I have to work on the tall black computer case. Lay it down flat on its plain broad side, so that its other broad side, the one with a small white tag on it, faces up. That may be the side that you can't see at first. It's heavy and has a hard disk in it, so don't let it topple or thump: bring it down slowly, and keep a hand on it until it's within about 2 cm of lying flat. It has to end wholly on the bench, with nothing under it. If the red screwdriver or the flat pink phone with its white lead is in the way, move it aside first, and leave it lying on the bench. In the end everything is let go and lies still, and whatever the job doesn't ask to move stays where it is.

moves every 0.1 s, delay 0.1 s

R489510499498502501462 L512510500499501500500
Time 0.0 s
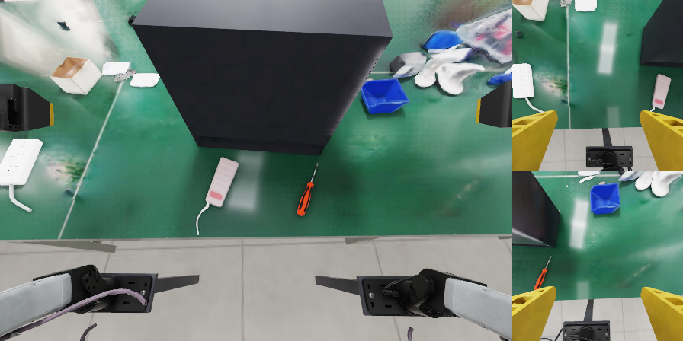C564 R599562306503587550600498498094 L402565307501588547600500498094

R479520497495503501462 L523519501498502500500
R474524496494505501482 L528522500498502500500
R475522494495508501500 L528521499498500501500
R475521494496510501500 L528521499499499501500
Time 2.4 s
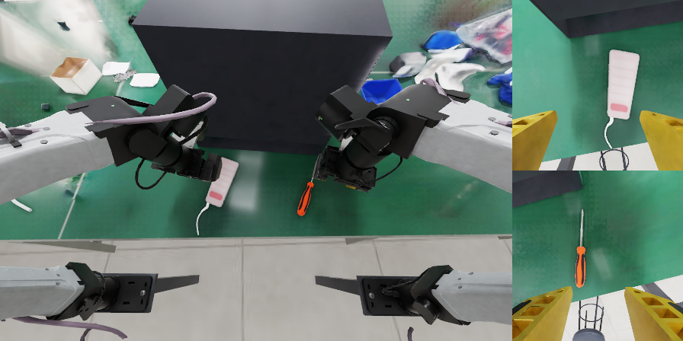C564 R545614298503600508595500470057 L462616308506596527598500478094

R482515495496506502500 L515512503499500501500
R483513497497505502500 L516509505
R484514497496504501500 L518509506
R486512497497503501500 L518504507502500499500
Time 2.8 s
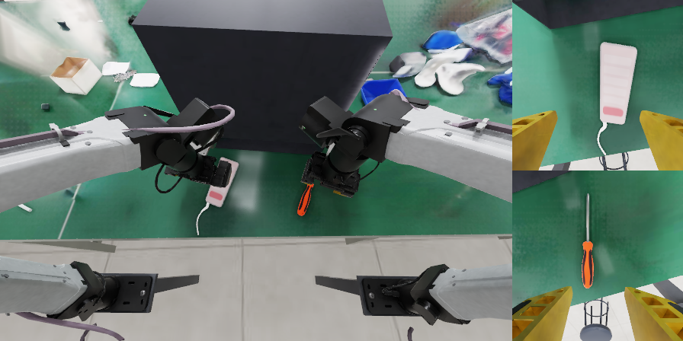C564 R540619297502600503594499465057 L466622307504597523597501477094

R486508499498503502500 L516500509
R487505499499503502500 L515498510502500498500
R488505500499502502500 L514498509
R488504501499502502500 L514499508
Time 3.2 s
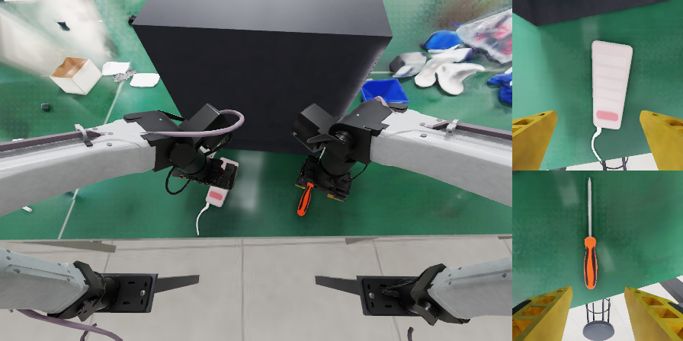C564 R537622295502600500593498463057 L469625307504597522597501477094

R488504501 L515499508
R488503501 L514498508
R489500502 L512496508
R491499503 L510494508503500498500
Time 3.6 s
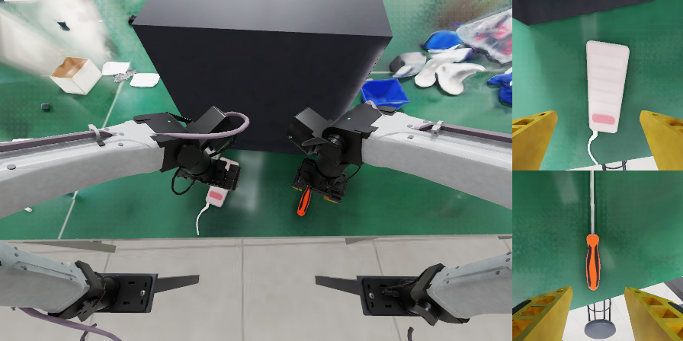C564 R536624295502600498592497462057 L470627307504598522597501477094

R493498503 L509493508503500498500
R493498503 L509494508503500498500
R493498503 L506495506
R493498503 L503498503
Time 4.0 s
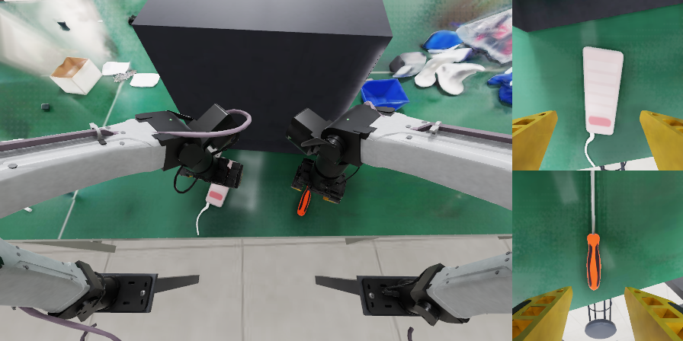C564 R535625295502600498592497462057 L472626308505597523597500477094

R494498503 L501499502
R495497503
R497498502
R499499501
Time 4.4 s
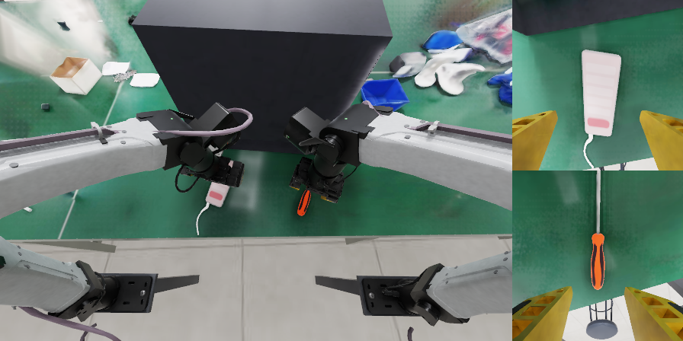C564 R534624295501600499592499461057 L473625309506597524597500477094

hold
hold
R499511499499501500500 L502511501500502500500
R498520498499502500500 L503520503
R501521495 L500521500498502502500
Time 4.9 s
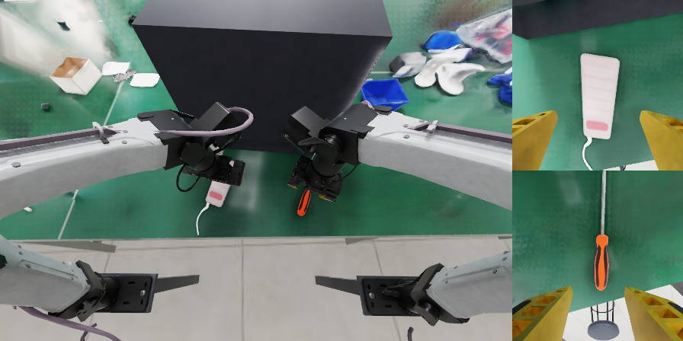C564 R532625297499600501592501461057 L474626311507596526597499477094

R506524489497502497500 L495524494497503503500
R506523490497502497500 L495524493497503503500
R507523490497502497500 L494525492497503503500
R508519490497501497500 L492522491496503504500
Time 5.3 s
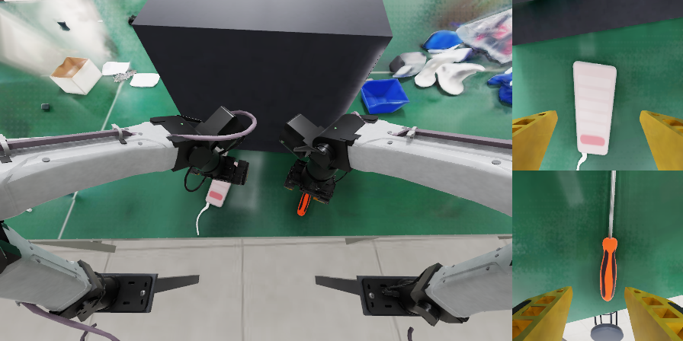C564 R531630297498600501591502459057 L476630312508596527597498476094

R508516491497501497500 L491520490496503504500
R507515492497500497500 L492518491497503503500
R508516492497500497500 L492519491497503503500
R508516491497500497500 L491520490496503503500
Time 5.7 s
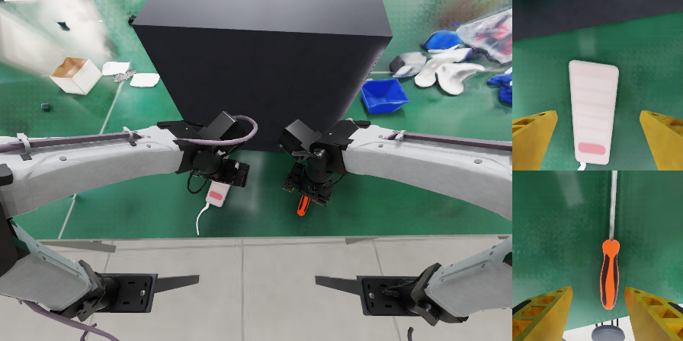C564 R531634297498600501591502459057 L476634313508596527597498476094

R508516491498500497500 L491520490496502503500
R508515491498500498500 L492518490497502503500
R509512491497500497495 L492515490497502503495
R509509491497500497495 L491512490496502503495
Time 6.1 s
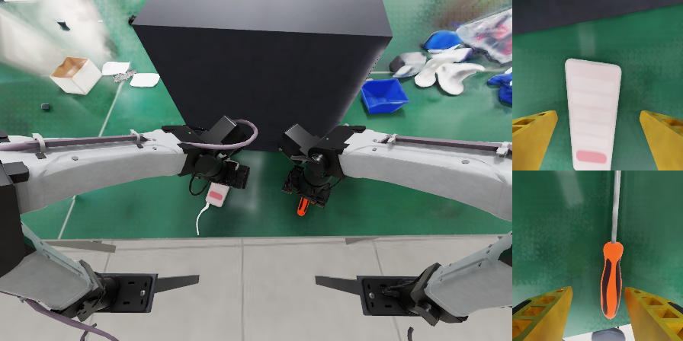C564 R531637296498600501591502459056 L476636312508596527597499476093

R508507492497500497490 L491511491497502503490
R508507492498500497490 L492511491497502503490
R508506492498500497490 L493509493497502502490
R508506492498500498490 L496504496498501501490
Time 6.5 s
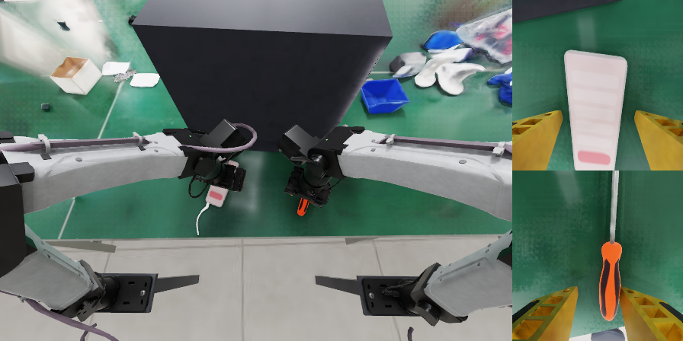C564 R531637296499600501591501459043 L475638311506597525597500475080

R506506493498500498490 L498502498499501500490
R503503496499500499490 L500501499499500500490
R501500499500500500490 L500500499499500500490
R501500500500500500490 L501500499500500499490
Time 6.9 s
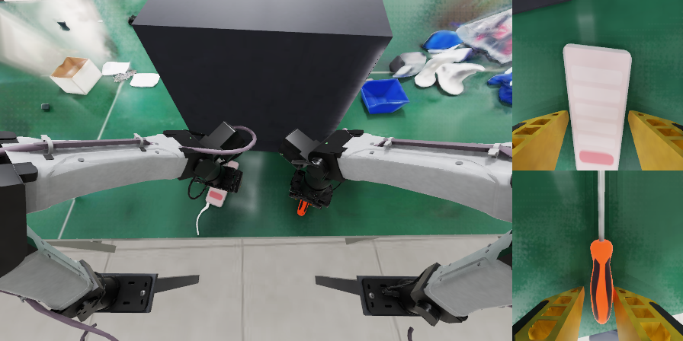C564 R533639294501600499591499459028 L474639310506597524596501474066

R500500500500500500490 L501499500500500499490
R500499501500500500490 L500499500500500500490
R500499501500500500490 L500499500500500500490
R499499501500500500495 L501499500500500500495
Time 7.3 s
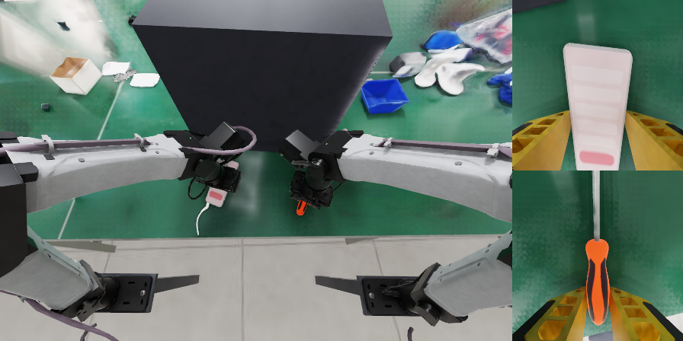C564 R533639294501600499591499459021 L474639310505597524596501474058

R499499501500500500495 L501499500500500499495
R499499501500500500495 L500499500500500499495
R499499501500500501505 L500499500500500500505
hold
hold
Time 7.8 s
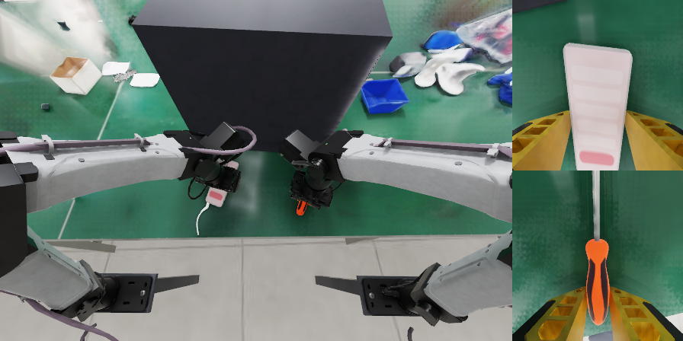C564 R533639294501600499591499459021 L474639310505597524596501474058

hold
hold
R500499502
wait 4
R501481501 L498479501
R502463501 L496458501
R509455504502496501500 L487449506502502498500
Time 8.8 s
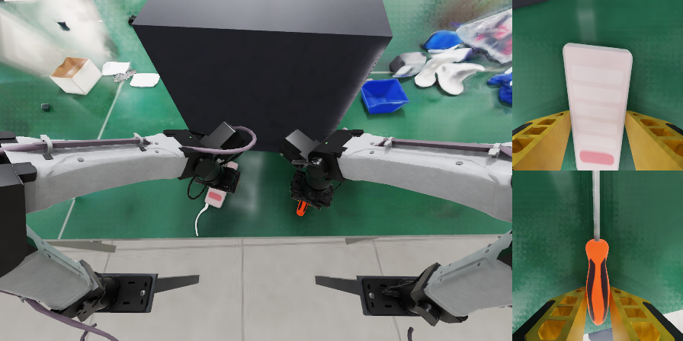C564 R533637293502600497591497459021 L472639308503598520596503473058

R515454509504493503500 L483445519507504494500
R525468510504491503500 L473455525509505493500
R531481509503489502500 L466469522507506495500
R534489505502487501500 L463481515505508497500
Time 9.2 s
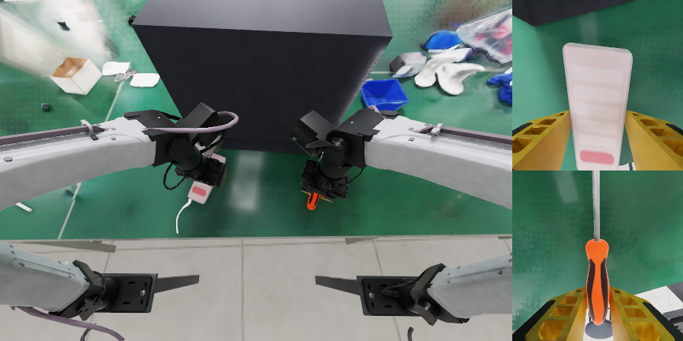C564 R538626296500600499592499462021 L464627310505598520596501472058

R540495500500485499500 L460490510503509499500
R542498498499484499500 L460491509503510499500
R542499498499483499500 L460490510504510498500
R529499496499486499500 L475490509505508498500
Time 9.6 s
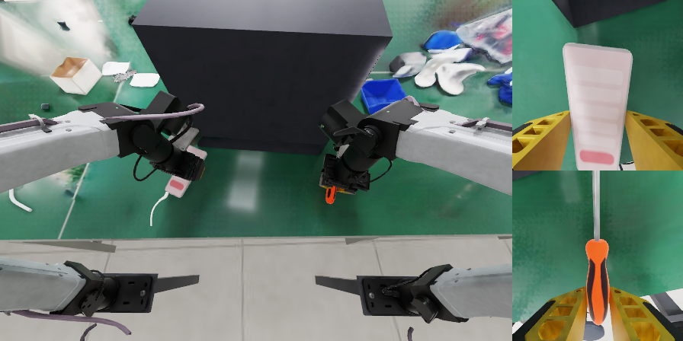C564 R550624299499600500596501471021 L449625312507598519594500467058

R528499496500486499500 L475490509505508499500
R533499496499486499500 L471490509504509498500
R540499497500485499500 L460490510504508499500
R529498496500487499500 L472490508504507499500
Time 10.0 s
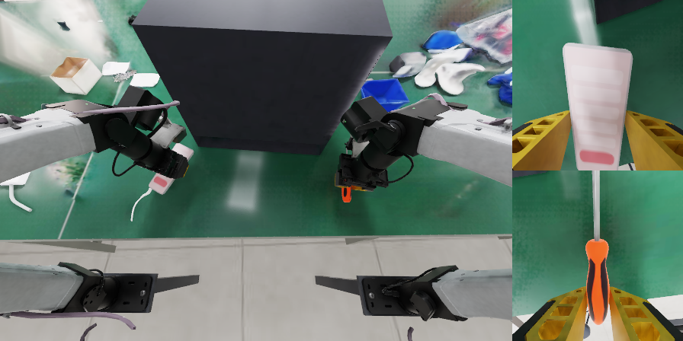C564 R560624300499600500598501481021 L439625315509598519593499462058

R529499495500486499500 L474491507503509499500
R534500497499485499500 L471492509503509499500
R539500497499485499500 L464491512503509499500
R541500497499483499500 L467492522504510499500
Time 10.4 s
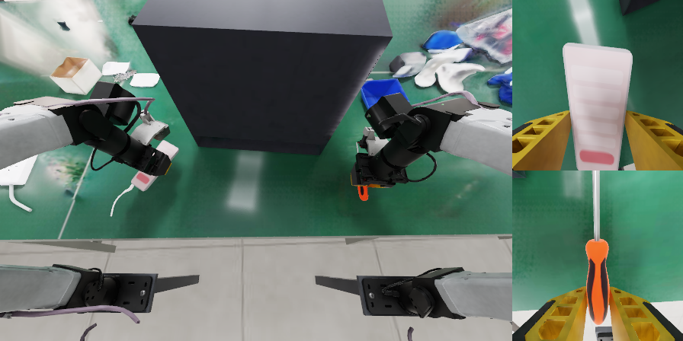C564 R570624301499600500600501491021 L428624316510598518591499458058

R543500497500481499500 L474491532504512499500
R539500496500482499500 L481491538505511499500
R537500496499482499500 L486492542505511499500
R536500496499482499500 L490493546505511499500
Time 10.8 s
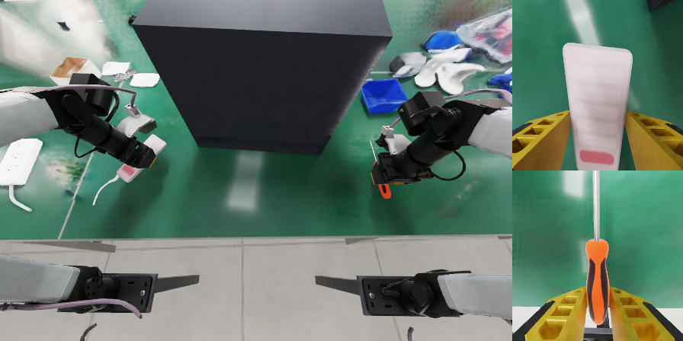C564 R583624302499600500600501503021 L418624323512598517587498450058

R538500498499482500500 L491494551505511498500
R538500499500481500500 L491495552504510498500
R537500502500481500500 L490495552504510499500
R537499504500481499500 L491495553505510499500
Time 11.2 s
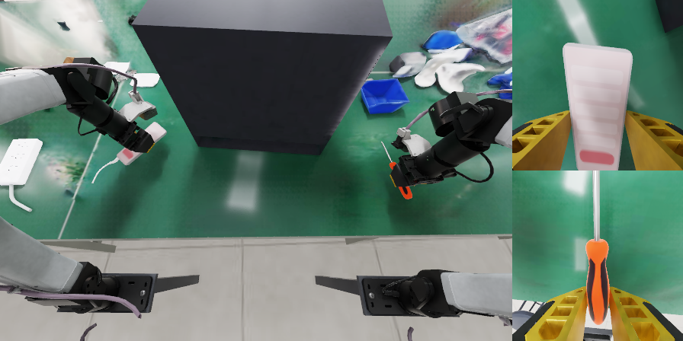C564 R595624302499600499599501514021 L415625335514598516582497443058

R525499504500485499500 L494493538505507499500
R525499504500485499500 L493494537505507499500
R530499504500485500500 L492493541504507498500
R538499505500485500500 L490495551505508498500
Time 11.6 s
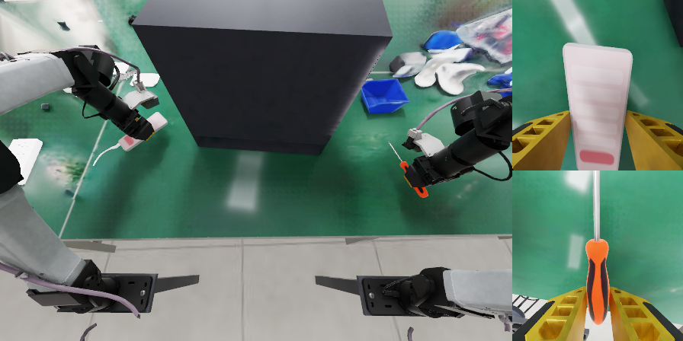C564 R604625303499600499596501527021 L413626346515598514577497437058

R526499503500488500500 L492496538505506499500
R524500503500487499500 L493496538505507499500
R527500504500487499500 L493494541504508499500
R534501504499487499500 L490496552505508499500
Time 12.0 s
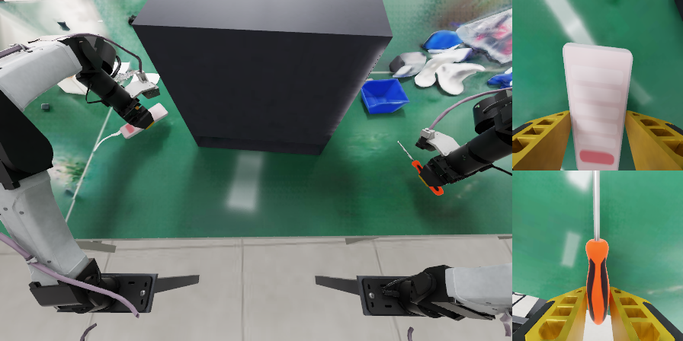C564 R615625304499600500593501537021 L411626359517598512572496431058

R532507503499487500500 L488503551505508499500
R528511502499487500500 L489509546511507499500
R517509500499490500500 L492507531512505499500
R510504501500493499500 L496499515508503499500
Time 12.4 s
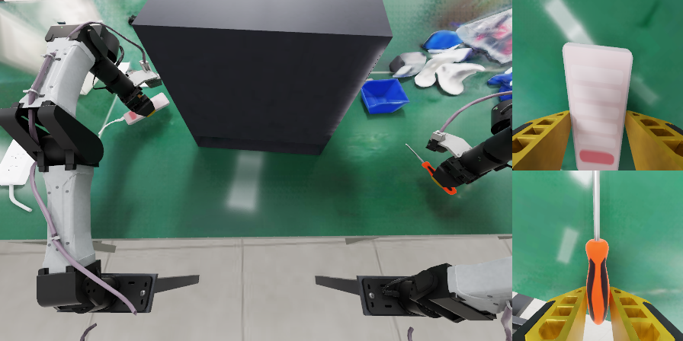C564 R624627305498600498589502545021 L408629372518597513567498426058

R505499502501495499500 L498490511507501499500
R505498502501497499500 L499490510506501498500
R504499502 L499492508505500498500
R504499502 L499493508505500499500
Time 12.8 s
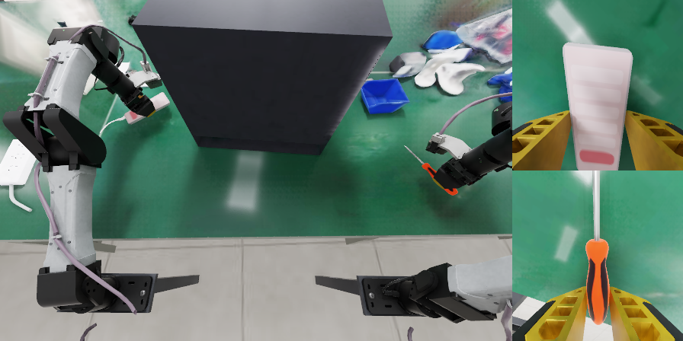C564 R625628305498600498587503549021 L407630373518597515565500424058

R504499502 L498495507504500499500
R503499501 L498498504
hold
hold
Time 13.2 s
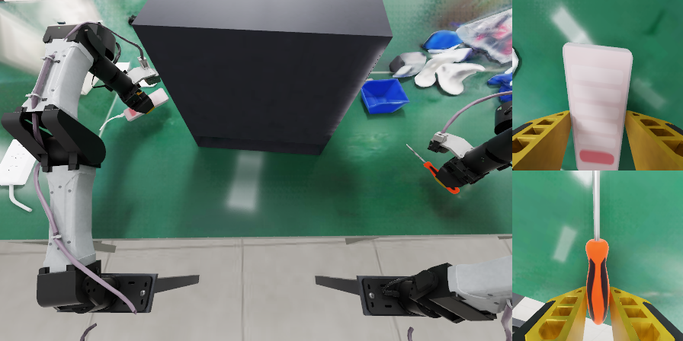C564 R626628306499600499586501550021 L407628375519596519565502424058

hold
hold
hold
hold
